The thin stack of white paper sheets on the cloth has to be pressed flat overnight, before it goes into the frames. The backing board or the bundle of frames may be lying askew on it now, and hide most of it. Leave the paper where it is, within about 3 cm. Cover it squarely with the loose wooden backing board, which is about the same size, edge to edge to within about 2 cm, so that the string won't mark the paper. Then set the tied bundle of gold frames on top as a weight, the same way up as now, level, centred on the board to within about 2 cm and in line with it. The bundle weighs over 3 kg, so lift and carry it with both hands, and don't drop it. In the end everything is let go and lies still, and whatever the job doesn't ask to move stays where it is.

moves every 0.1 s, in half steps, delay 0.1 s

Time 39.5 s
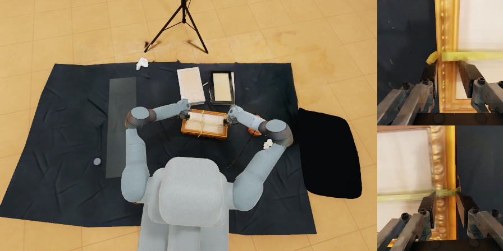C573 R585833350499600503599501485028e614692292 L498834363502600504599499485028e435707318

R516486530504498499490e488482511 L511486520502496501490
R521484534505496497490 L513486519e503512497
R519484533 L513486519e499514496
R514486529 L507488517503496499490
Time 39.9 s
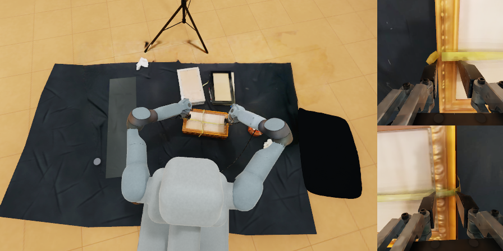C573 R587833352499600503599501486028e612690293 L500833364501600504599500486028e437709318

R509486526 L504488516
R508488521e494488505 L502488515
R507488519e494488505 L500490513
R508486521 L502488515
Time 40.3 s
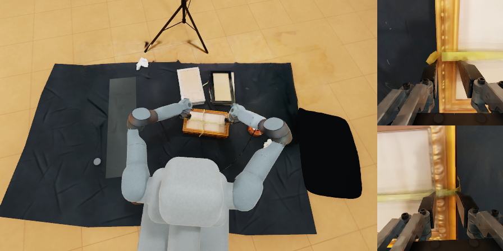C573 R587834352499600503599501487028e612690294 L501834364501600504599500487028e437710317

R507484523 L502488515
R507484523 L502488515
R507484523 L501486517
R507484523 L501486517
R504488520 L500488515
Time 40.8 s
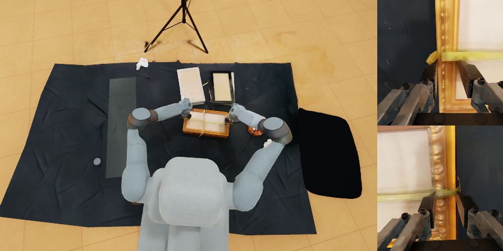C573 R588833353499600503599501487028e611690294 L501833364501600504599499487028e437710317

R504492514 L498490512
R503494509 L498490512
R501494509 L498490512
R501500509 L497496510
R500508506 L495504509
R499512504 L495508509
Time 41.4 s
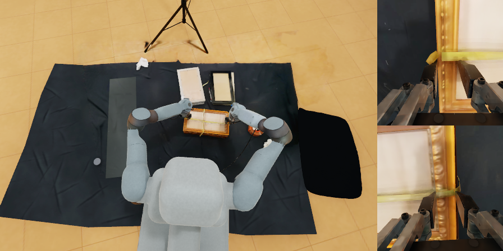C573 R588833354500600504599501487028e611690294 L501834364502600505599499488028e437710317

R499514502 L496508507
R501508504 L495502509
R498506506e488496511 L495500511
R500508506e486496510 L495500511
